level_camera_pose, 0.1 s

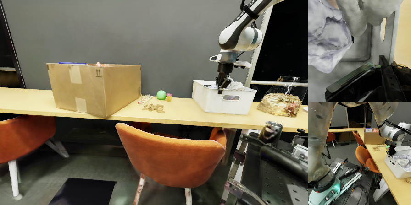R 397 149 710, -1 100 0, -4 0 -100, 5. Camera 292, 1 31 95, 100 -5 0
R599537428499600500496500400005

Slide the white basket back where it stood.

R599535412500600500508500400000
